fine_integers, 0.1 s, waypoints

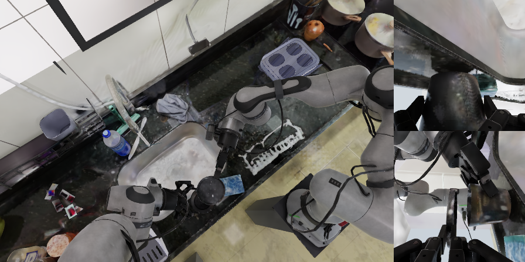R 308 -93 127, -55 83 -2, 1 -1 -100, 10. L 278 16 46, -51 -67 -54, 79 -61 2, 84. Camera 254 44 1027, 25 -19 -95, -61 -80 0
30776,-9250,12747,-15393,-4673,4513,969,27777,1574,4590,21863,10530,-11853,8389

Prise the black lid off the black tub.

30535,-15544,12765,-15562,-4792,4649,10,27156,3194,3764,22212,10820,-11672,8840
